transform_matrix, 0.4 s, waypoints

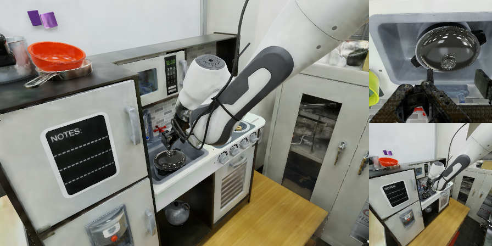R 744 67 82, 46 0 -89, 0 100 0, 58. Camera 219 452 518, 68 -55 -48, -65 -76 -4
matrix: -0.889 -0.004 0.457 0.744 -0.004 1.000 0.001 0.067 -0.457 -0.001 -0.889 0.082; gripper: 0.058

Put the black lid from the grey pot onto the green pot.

matrix: -0.882 0.004 0.472 0.779 0.005 1.000 -0.001 0.069 -0.472 0.002 -0.882 0.027; gripper: 0.051
